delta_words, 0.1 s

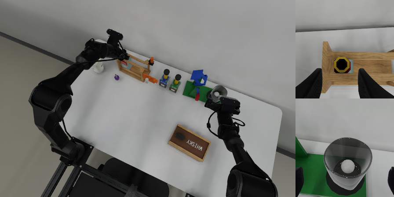R 360 761 273, 21 52 83, 97 0 -24, 99. L -133 699 499, 27 82 50, 88 0 -47, 39. Camera 869, 0 94 34, 100 0 0

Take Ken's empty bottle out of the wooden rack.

R right 0 open 1 L right 6 down 10 away 6 tipaway 0 close 1
